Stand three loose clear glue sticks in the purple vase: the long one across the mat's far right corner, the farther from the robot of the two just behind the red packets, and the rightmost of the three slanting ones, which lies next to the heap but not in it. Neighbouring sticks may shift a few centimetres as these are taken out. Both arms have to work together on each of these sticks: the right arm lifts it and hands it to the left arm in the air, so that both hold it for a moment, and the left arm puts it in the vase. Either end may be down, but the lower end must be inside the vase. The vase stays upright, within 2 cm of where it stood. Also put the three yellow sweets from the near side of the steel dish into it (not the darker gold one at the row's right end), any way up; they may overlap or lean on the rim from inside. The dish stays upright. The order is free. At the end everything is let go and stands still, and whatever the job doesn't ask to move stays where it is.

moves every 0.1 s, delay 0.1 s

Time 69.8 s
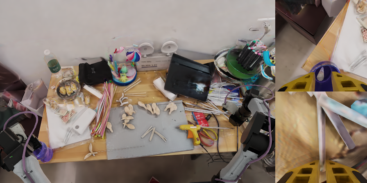C560 R630766351501600500578499563007 L376721315465581548579498561021

hold
R500499499499500500493 L503493496500500500509
R500497498499500499493 L506487493500500500509
R501497494498501499500 L509481489500500500505
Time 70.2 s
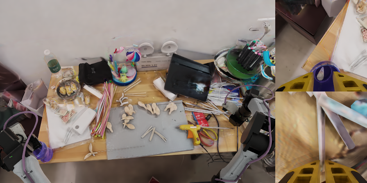C560 R630766351501600500578499563005 L377720315465581548579499561027

R501497490 L511479487
R502495487499502500500 L513481485
R501494485500502501496 L514484485
R501491485504502504496 L518486487
